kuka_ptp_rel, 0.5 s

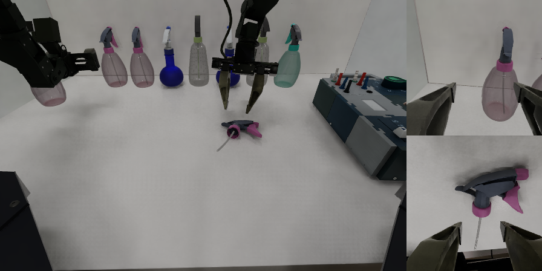R joints 26 35 3 19 74 33, 317 -83 72, -46 14 -87, -29 -96 0, 44. L joints 10 41 35 3 -75 -5, 521 362 136, 100 7 -4, 7 -100 3, 67. Camera -116 -8 310, 80 1 -60, 1 -100 -1

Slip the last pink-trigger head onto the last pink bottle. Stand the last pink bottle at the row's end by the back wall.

R: GRIP(45.2)
L: PTP_REL {A1 5.63, A2 0.06, A3 7.39, A4 -2.66, A5 -6.86, A6 1.32}
L: GRIP(68.2)
